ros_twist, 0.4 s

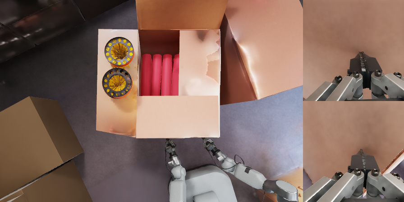R 471 -80 413, 85 36 -38, 48 -82 31, 0. L 537 187 422, 93 3 -38, 19 -90 39, 0. Camera 723 268 1794, 8 -2 -100, -24 -97 0

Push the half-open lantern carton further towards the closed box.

right_twist: {linear: {x: 0.054, y: -0.055, z: 0.022}, angular: {x: -0.03, y: -0.06, z: -0.10}}
right_gripper: {position: 0.000}
left_twist: {linear: {x: 0.030, y: -0.040, z: 0.041}, angular: {x: -0.04, y: -0.07, z: -0.05}}
left_gripper: {position: 0.000}
